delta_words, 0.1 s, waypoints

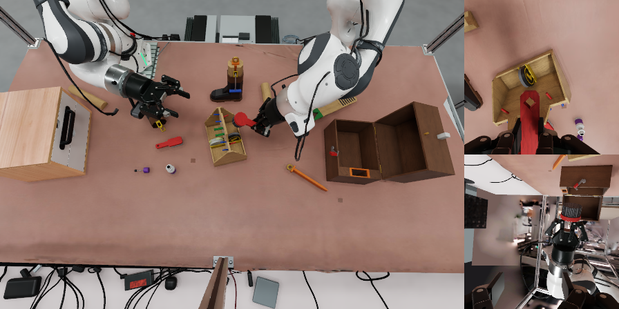R -148 526 336, 93 7 -37, 36 9 93, 73. L 81 640 330, -41 90 13, -22 4 -98, 22. Camera 936, 0 95 32, 100 0 0

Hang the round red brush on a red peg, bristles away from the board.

R left 13 up 3 away 4 tipnear 1 cw 1 tipleft 1 open 1 L left 56 up 50 near 22 cw 4 tipleft 8 close 22
